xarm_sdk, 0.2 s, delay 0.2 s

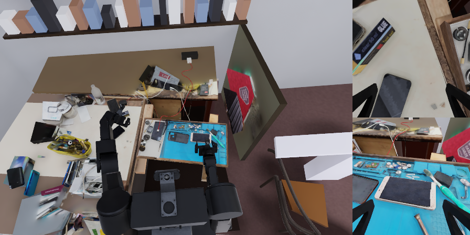R 438 -240 77, 93 -1 -37, -1 -100 0, 99. L 642 316 107, 36 -18 -91, -46 -89 -1, 99. Camera -116 -31 1218, 56 -3 -83, -8 -100 -2
right.set_servo_cartesian([437.8, -239.7, 77.3, 179.3, -68.2, 0.3])
right.set_gripper_position(840)
left.set_servo_cartesian([642.0, 316.2, 106.8, -179.6, -23.9, -27.6])
left.set_gripper_position(843)

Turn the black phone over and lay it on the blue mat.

left.set_servo_cartesian([619.7, 377.5, 88.0, -179.5, -22.9, -31.7])
